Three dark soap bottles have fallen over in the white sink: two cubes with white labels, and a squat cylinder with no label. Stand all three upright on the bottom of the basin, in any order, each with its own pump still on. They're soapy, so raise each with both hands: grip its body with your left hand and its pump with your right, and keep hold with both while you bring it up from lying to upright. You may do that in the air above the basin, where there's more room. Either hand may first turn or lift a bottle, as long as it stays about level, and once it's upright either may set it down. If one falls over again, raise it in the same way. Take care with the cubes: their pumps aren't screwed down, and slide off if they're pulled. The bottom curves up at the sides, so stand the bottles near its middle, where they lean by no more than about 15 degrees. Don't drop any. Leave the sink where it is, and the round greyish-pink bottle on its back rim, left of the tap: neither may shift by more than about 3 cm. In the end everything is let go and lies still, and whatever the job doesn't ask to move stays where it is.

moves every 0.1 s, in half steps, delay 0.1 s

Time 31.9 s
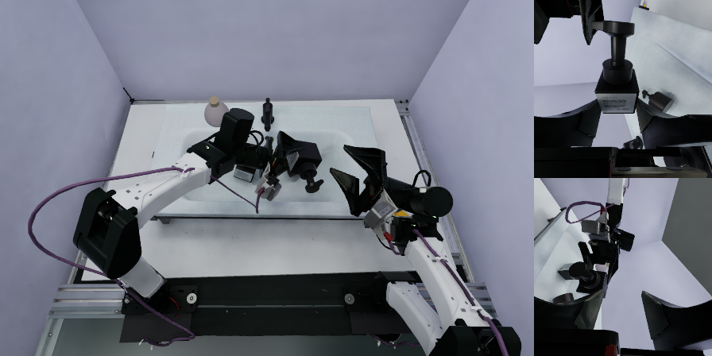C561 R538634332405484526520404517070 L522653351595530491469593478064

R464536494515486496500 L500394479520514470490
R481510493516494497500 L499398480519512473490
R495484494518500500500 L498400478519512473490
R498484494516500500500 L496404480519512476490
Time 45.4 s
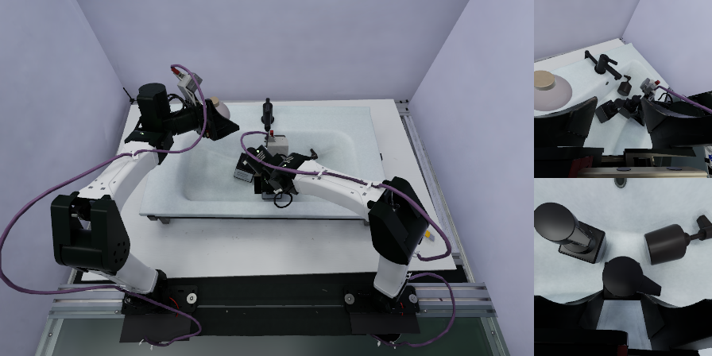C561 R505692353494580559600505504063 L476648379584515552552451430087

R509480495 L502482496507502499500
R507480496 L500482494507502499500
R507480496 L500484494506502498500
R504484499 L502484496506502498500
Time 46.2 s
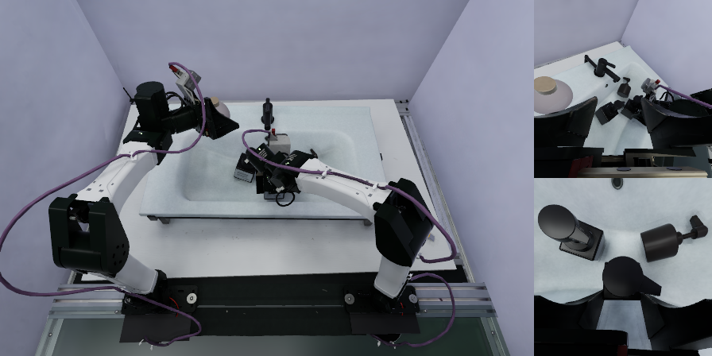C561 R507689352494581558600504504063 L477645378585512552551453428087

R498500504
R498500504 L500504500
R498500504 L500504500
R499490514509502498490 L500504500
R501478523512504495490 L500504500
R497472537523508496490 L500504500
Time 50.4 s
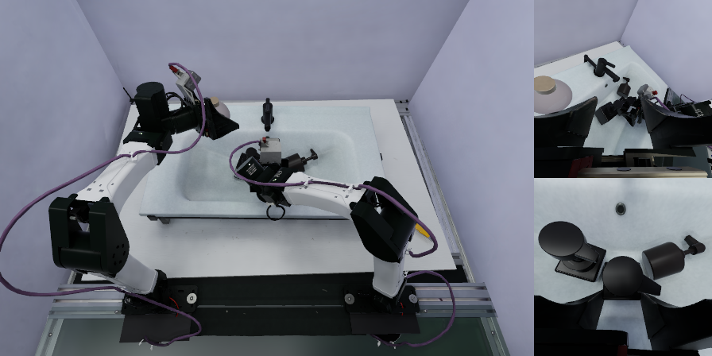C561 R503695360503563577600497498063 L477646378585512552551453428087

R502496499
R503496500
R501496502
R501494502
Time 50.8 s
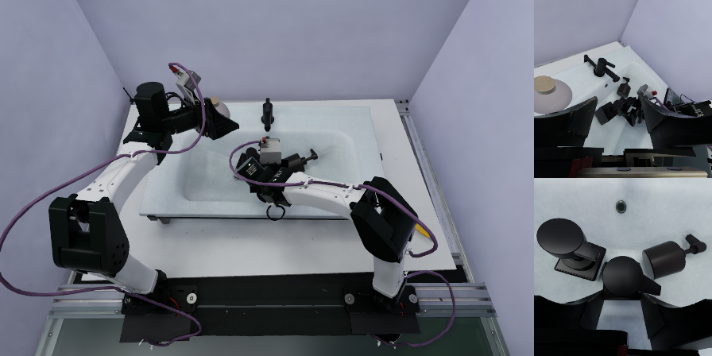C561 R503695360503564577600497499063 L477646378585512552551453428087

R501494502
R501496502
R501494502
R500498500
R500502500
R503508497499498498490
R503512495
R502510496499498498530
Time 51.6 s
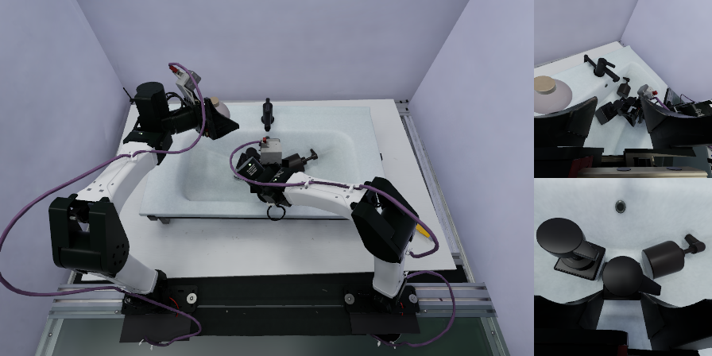C561 R503695360503564577600497499063 L477646378585512552551453428087

R499506496499498498530
R497506497499498498523
R500514494
R505510488494500492500
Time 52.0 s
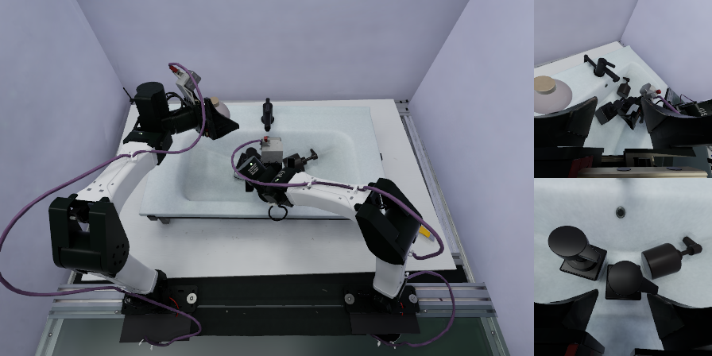C561 R503693360502563578600499499092 L477646378585512552551453428087

R510500484492500491500
R513480478491502489500
R514460476492502491500
R506442476492502499500
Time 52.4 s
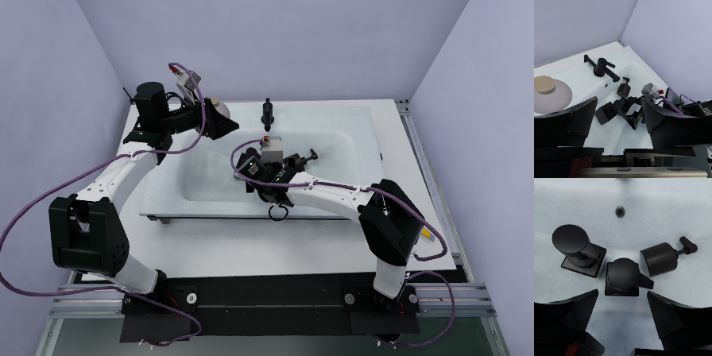C561 R504690358502564577600497500092 L477646378585512552551453428087

R504438473488502507500
R510428465471500534500 L507520496494492515494
R514420457454498560500 L518540493488486529494
R548412442442484564500 L539566472478482558495
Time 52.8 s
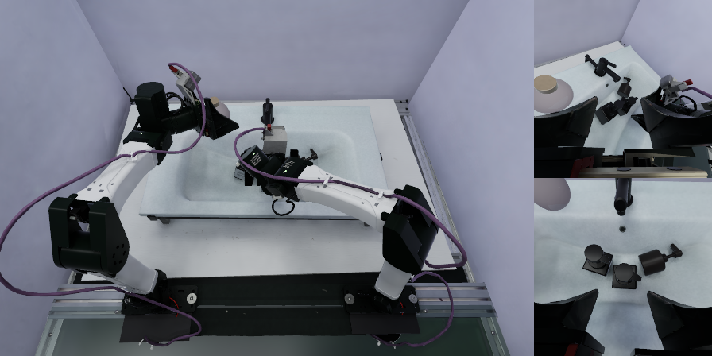C561 R503676355495565576600507501092 L476647379583515553553453430084

R578404437438472560500 L560572453472484578500
R608428414443442538500 L580558446479488593500
R620454394452412517500 L586562446480490600500
R619478393467406504500 L591588465487496602500
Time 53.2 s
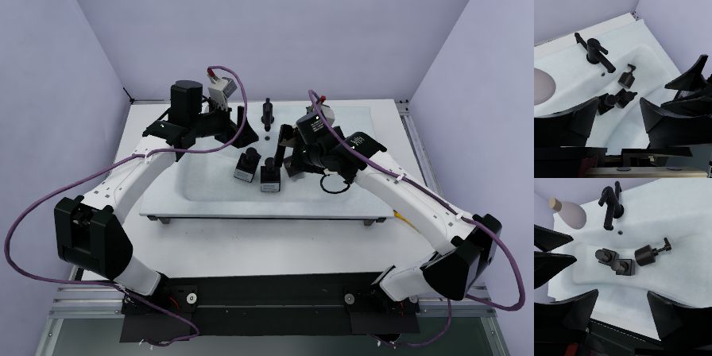C561 R520655351468571563593537505092 L491652372573543554568466435082

R610488400480408501500 L591610478495502603500
R584490429491434505500 L581630494509516604500
R569486455499458508500 L573630506521530603500
R532494473499472508500 L560620515529544593500
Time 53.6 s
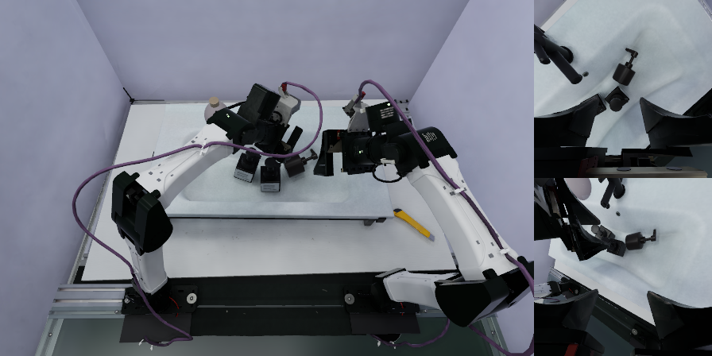C561 R542649341453573549588537530092 L513667368551571549571498430082

R506504482494480508500 L549606524532552585500
R485518489487482506500 L536582522526546565500
R482524494484486506500 L536556522522536544500
R485524497484490506500 L520522517515522527500
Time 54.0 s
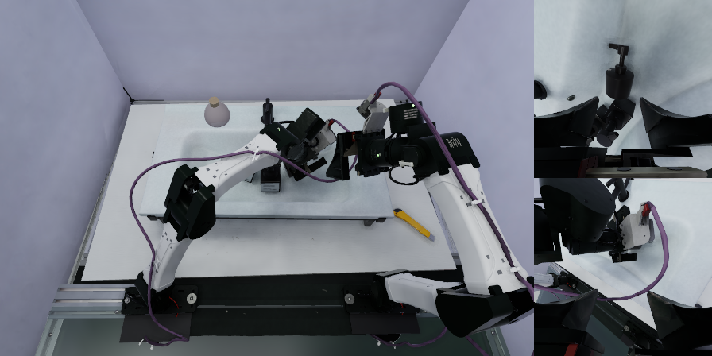C561 R546646339449570550586536537092 L524686369534581547548529417082

R486524499484492506500 L509500511510514515500
R487522500484494506500 L501488504506508508500
R490516501487496503500 L501486502505504506500
R494506500494498502500 L500490500504504505500
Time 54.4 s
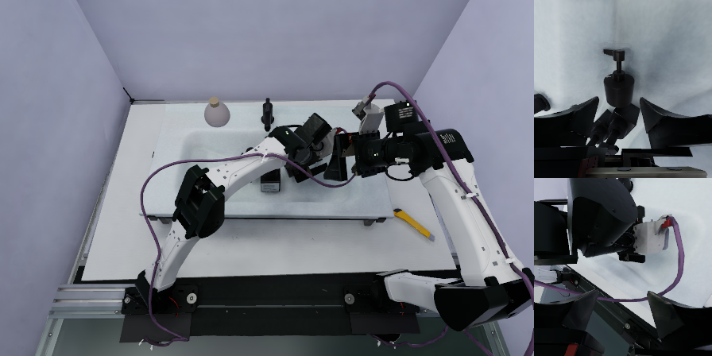C561 R544649339446572544584539538092 L526689371531582548540535415082

L500490500
R500492500 L502492499
R501494502 L503492497
R501494502 L503496497
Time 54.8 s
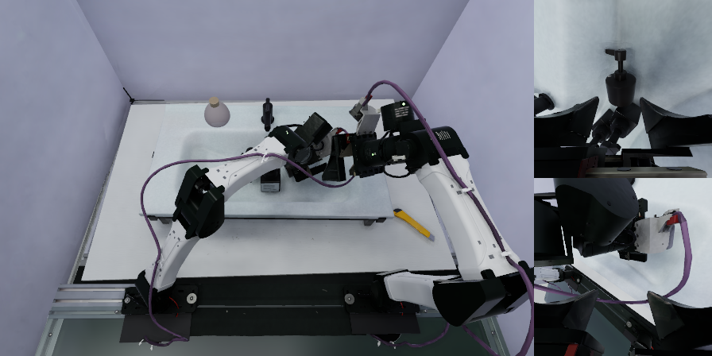C561 R544650338445573541583541538092 L526688371531581549538537415082

R501494502
R501494502 L499506498
R501494502 L497508500
R501494502 L497506500
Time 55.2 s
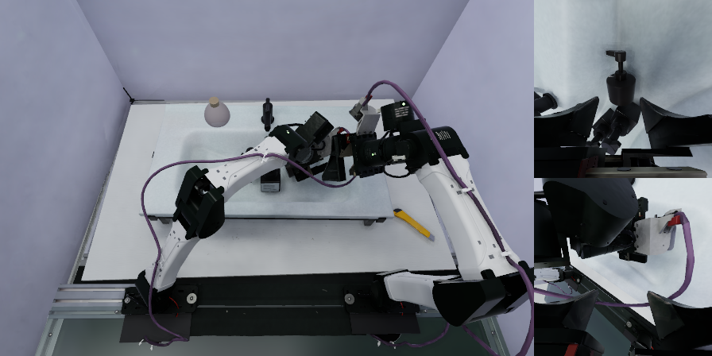C561 R544650338445573541583541538092 L526687371531581550537538415082

R501494502 L498506501
R501496502 L498506501
L498506501
L498506501
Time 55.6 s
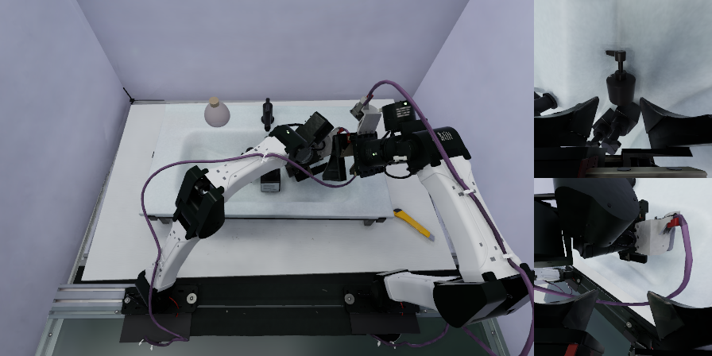C561 R544649338445572542583541538092 L526687371531581550537537415082

L500506500
L498506501
L500504500
hold
hold
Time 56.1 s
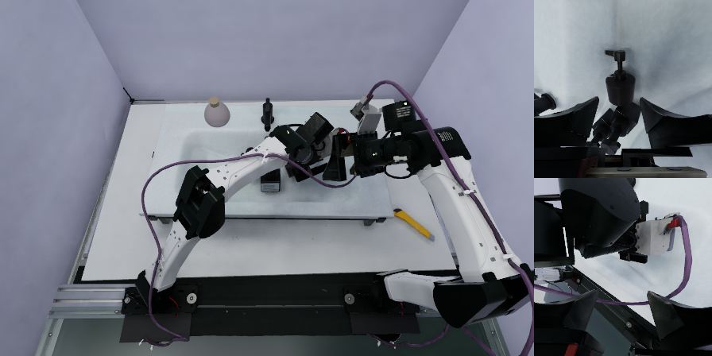C561 R544649338445572542583541538092 L526687371531581549537537415082

hold
L497518505494500500500
L492536512490500501500
L493546516490500501500
L492546522493498501500
L494532524
L499518524
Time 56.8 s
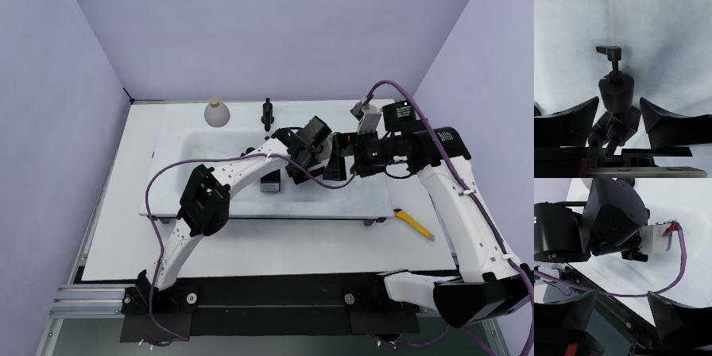C561 R544649338445572543583540538092 L525695372527585546537535414082

L502514522502500493500
L503516519502502493500
L497524515499500496500
L491530511
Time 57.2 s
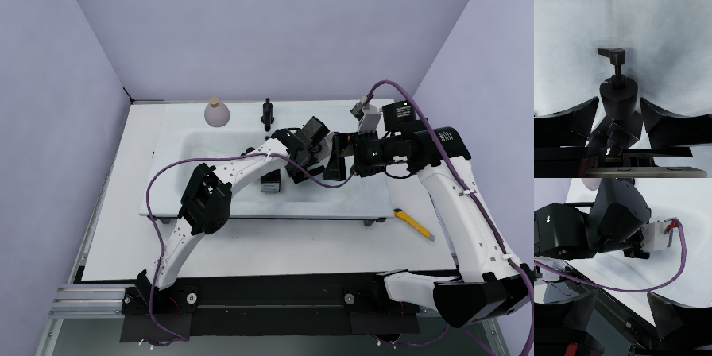C561 R544649338445572543583540538092 L525697374528584547538535414082

L492522509
L495516507
L498504507
L501500507
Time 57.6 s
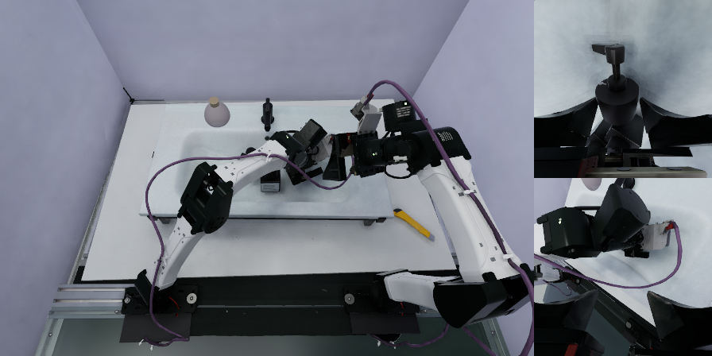C561 R544649338445572543583540538092 L524700375527584546538535414082

L500500506
L498502504
L498502504
hold
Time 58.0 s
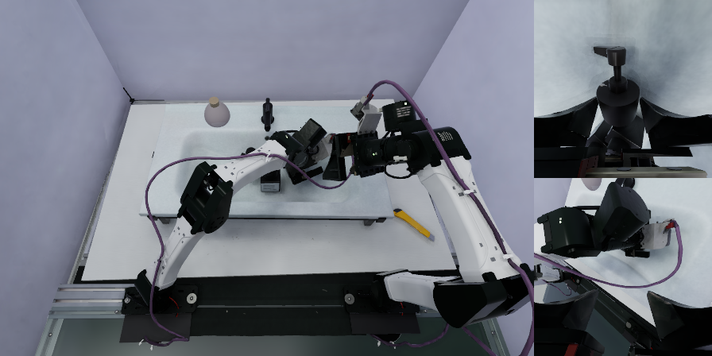C561 R544649338445572543583540538092 L524701375528584546538534414082

hold
hold
hold
hold
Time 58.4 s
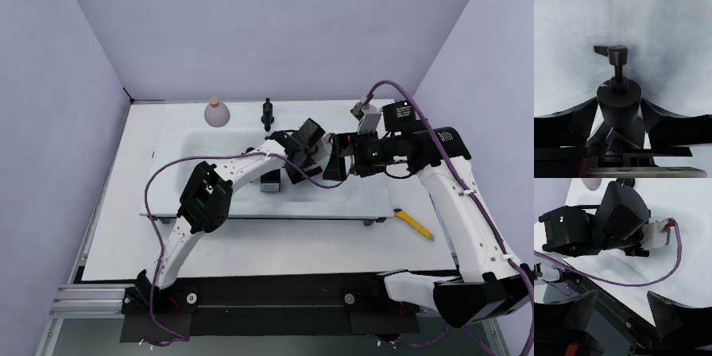C561 R544649338445572543583540538092 L524701376529584546538534414082

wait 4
L499498498501500502472
L499498498501500502472
L500496500501500502480
L500496500501500502487
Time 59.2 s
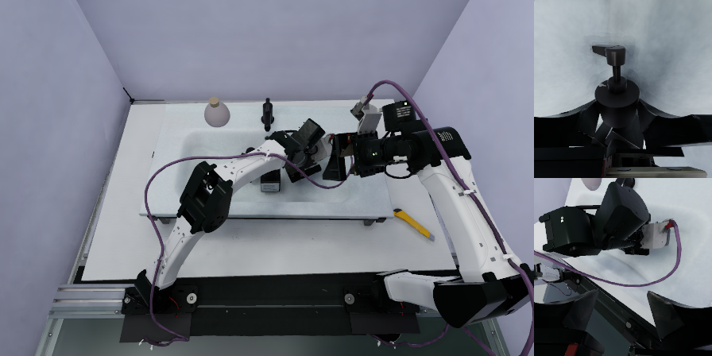C561 R544649338445572543583540538092 L524701375529584545538533414068

L500496500500500500487
L500496500500500500487
L500488494498500501490
L498482488495502504490
L509476482494506502490
L519470479493512498490
L546468464490524488490
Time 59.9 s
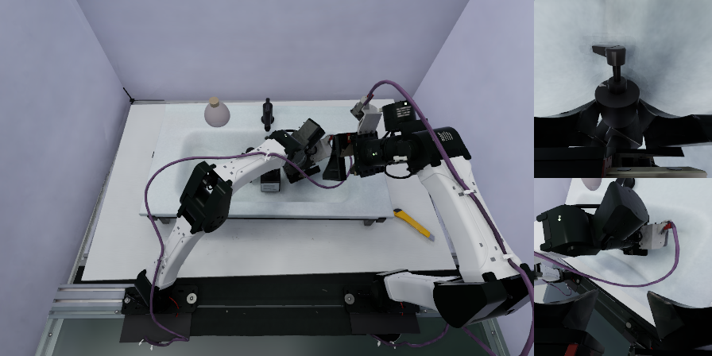C561 R544649338445572543583540538092 L522701374527586543537532412068

L569470445483534480490
L569466427475530479490
L564456418469524479490
L544438406458504478490
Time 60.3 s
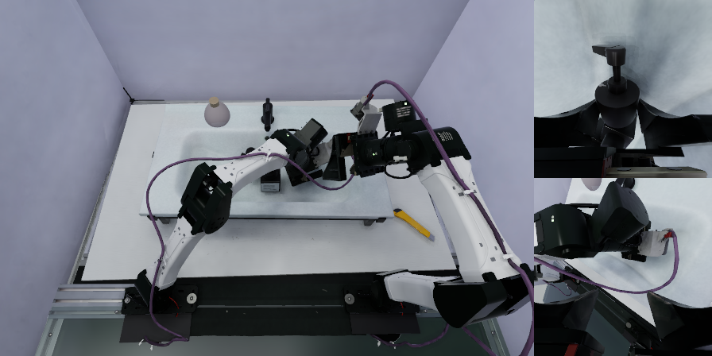C561 R544649338445572543583540538092 L527699367534589532529523407068

L521430401448486481490
L498400398433454473490
L485372395422430466490
L484356412426422452490
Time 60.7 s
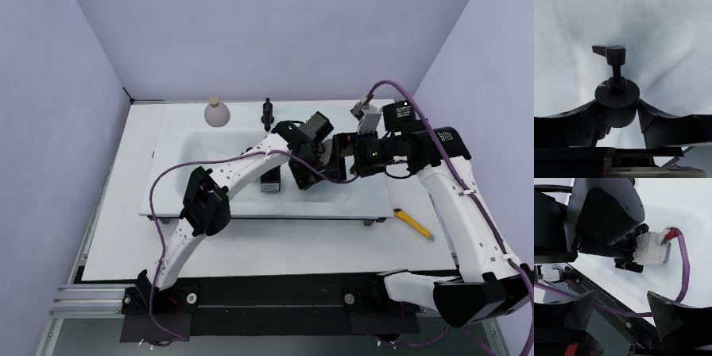C561 R544649338445572543583540538092 L530690355540590515536500407068

L480326439436420442490
L485302463450424427490
L495298478456428417490
L512322490460440408490
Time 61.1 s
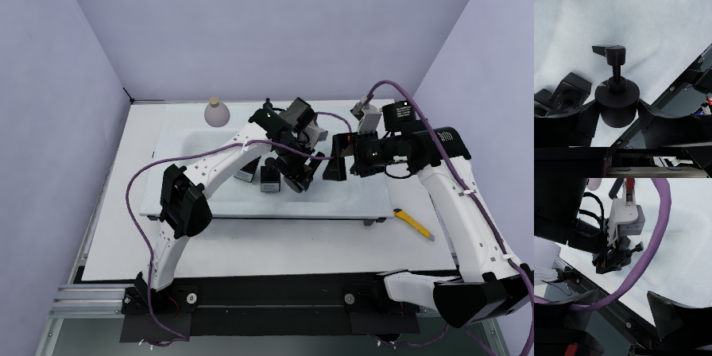C561 R544649338445572543583540538092 L524675347552585507565466433068

L524348498462452404490
L535374507463470400490
L537386513468484396490
R488494507494494515461 L530396511468498399490
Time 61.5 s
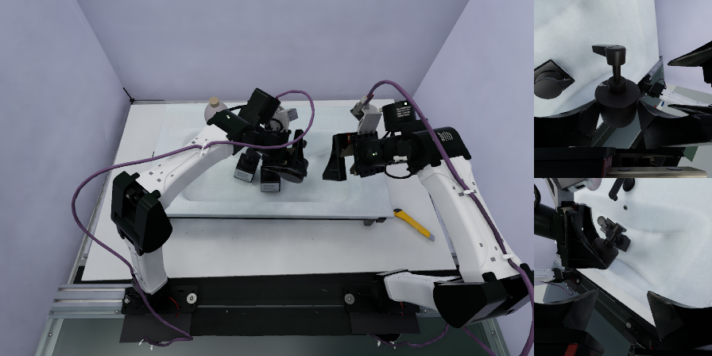C561 R544649338445572543583540538092 L521662346575565511564433463068

R476486518487490532461 L521400503470510402490
R460474536470492561475 L510406494475516417490
R447460552459496584500 L500414484479520429490
R439452567449496601500 L495428481485518448490
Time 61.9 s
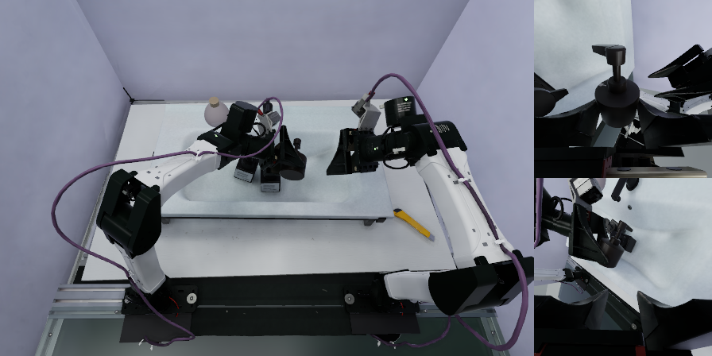C561 R542650342436568536576555534053 L522663349592539507540409485068

R435448575443494610500 L489444481489516462490
R434458568450486599500 L492448484495514473490
R439470559457482586500 L494450487502512477490
R449488535468480561500 L498450488506512482490
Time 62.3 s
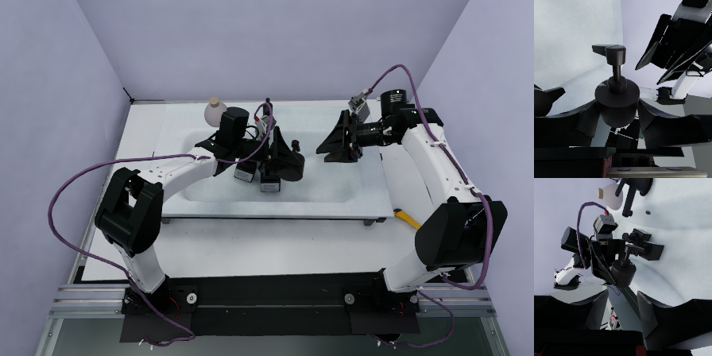C561 R535651355412541522544589511053 L520662348596528502528404494068

R457506518472482544500 L498452488507510484490
R470504502481486527500 L498456488508510485490
R477498491487488519500 L497456490508510485490
R485488489493490514500 L497462490508510488490
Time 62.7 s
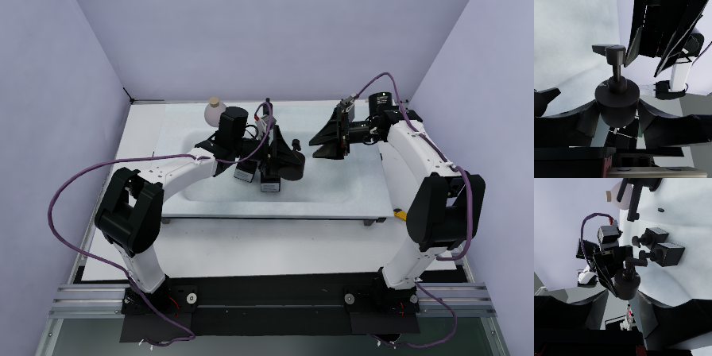C561 R531653360405527514527596500053 L521660348597525501525403494068

R490488488496492511500 L496468493506506492490
R491492489495494509500 L498476494506504495490
R492494491496494508500 L499482496
R492496491495494507500 L500490500
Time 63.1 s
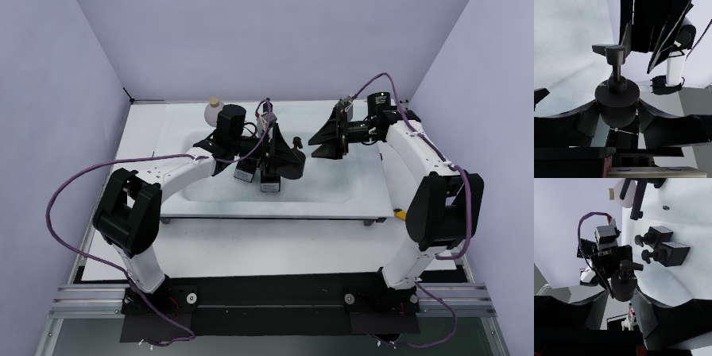C561 R530652360404524512524597501053 L520657346598521498520403491068

R495498491495496504500 L501498504
R498502494 L501502504
L502504506
L501504504
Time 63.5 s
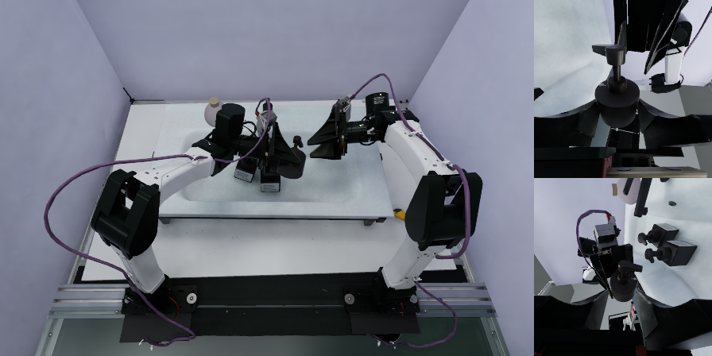C561 R529651359403522510522598500053 L520656346598520498519402490068

L501504504
L501502504
L501504504
L501502504
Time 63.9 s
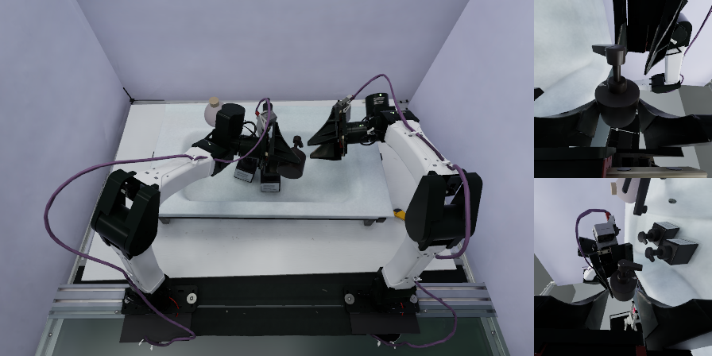C561 R529651359403522509522598499053 L520656346598520498519402490068

L501502504
L501502504
L501502504
L501502504
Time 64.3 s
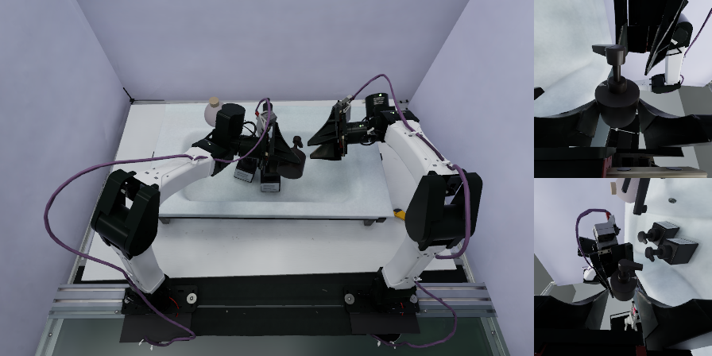C561 R529652359403522509522598498053 L520656346598520498520402490068

L501502504
hold
hold
L501504502
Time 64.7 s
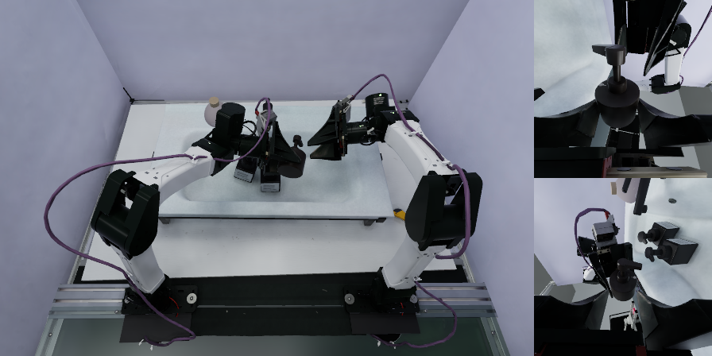C561 R529652359403522509522598499053 L520655346598520498520403490068

L500504500
L500504500
R479506512503502497500 L500504500
R460510523506502495500 L500504500
R446512522506502495500 L500504500
R443506519506500498500 L500504500
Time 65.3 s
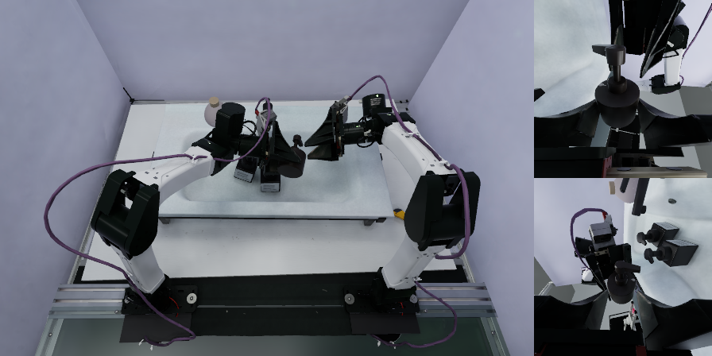C561 R526653359403522509523597500053 L520655347598520498520403490068

R454510510502502499500 L500504500
R463510505499502498500
R475508505 L500504500
R483502501
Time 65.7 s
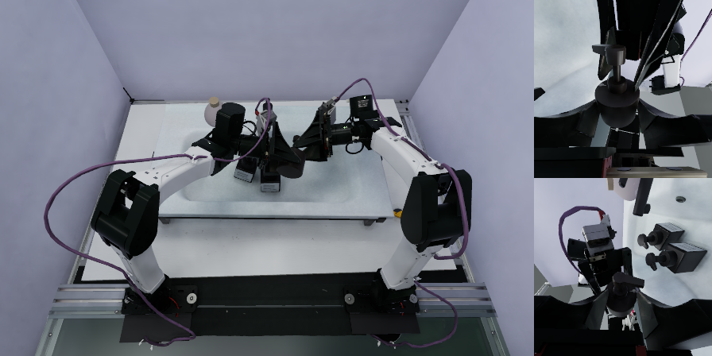C561 R520655360403523508523597500053 L520656346598521498520403490068

R490498501
R496496501
R496494501500500497464
R494494500500500497464
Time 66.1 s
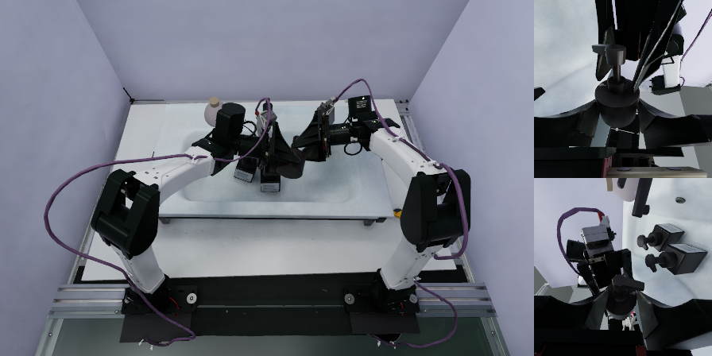C561 R519655360403523508523597500046 L520656346598521497520403490068

R494494500500500497478 L503498503
R494496500500500497492 L501494504
R494496500500500497492 L501494504
R494494500500500497492 L501494504
R495492504518500493490 L503490510523496494490
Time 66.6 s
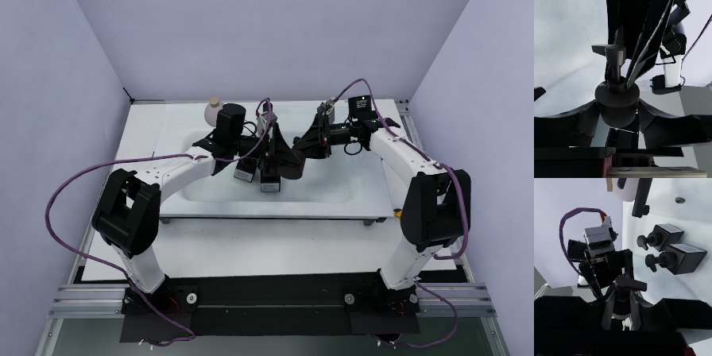C561 R519655360403523508523597500026 L520656346598521497520403491068

R496490508535500489490 L504486517544496490490
R496480514564498483490 L504482523572496484490
R494472518587498479490 L503474526597496479490
R493456516609500477490 L503466529620498475490
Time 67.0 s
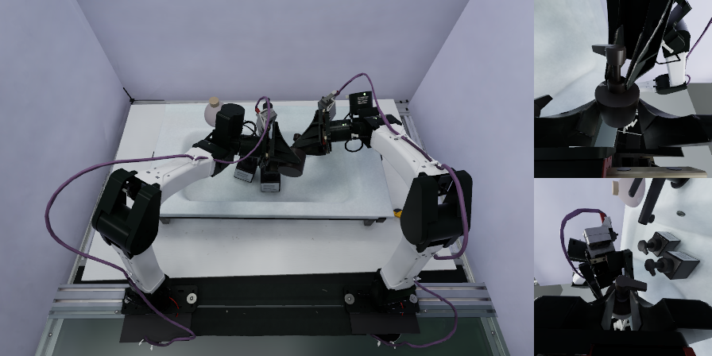C561 R519654362404525511527595515026 L520657348598518501518404476068

R491442518624500474490 L502454527635498471490
R490432513633500475490 L499448524640498471490
R488434507634500476490 L500450518642496473490
R490444501627500480490 L499456511631498476490
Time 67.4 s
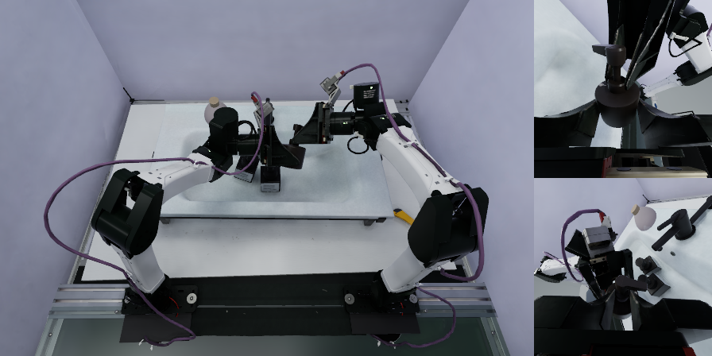C561 R519647363407527525537570561026 L520656353600504507508429430068

R489448496621500482490 L499462508624498480490
R491460495603500486490 L500470506605498482490
R491470492588498489490 L501480502588500486490
R492488491560498494490 L502494499562500493490
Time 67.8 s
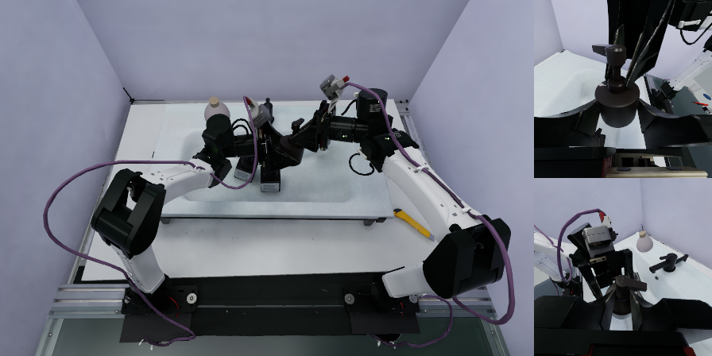C561 R517640360409519536540526588026 L520653356599491507504473404068

R494504487539498493490 L505508496541502497490
R495508491522498498490 L505512493523502499490
R496508493512500498490 L505510491513504500490
R496506493506498500490 L504508489508504501490
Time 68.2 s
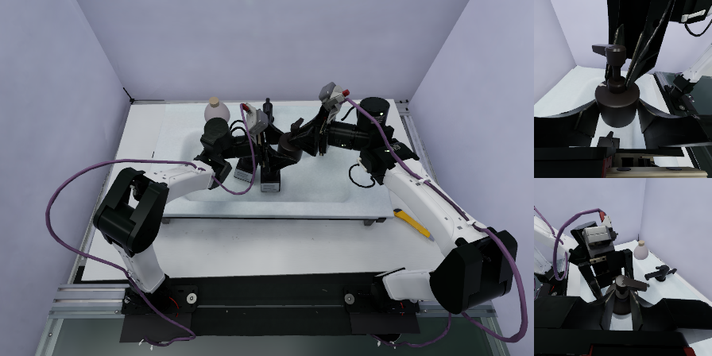C561 R517639359409515539540507591026 L520653357599487505504492400068

R496506493 L505508488506504500490
R496506493 L505508488
R496506493 L505508488
R498506494 L504508489
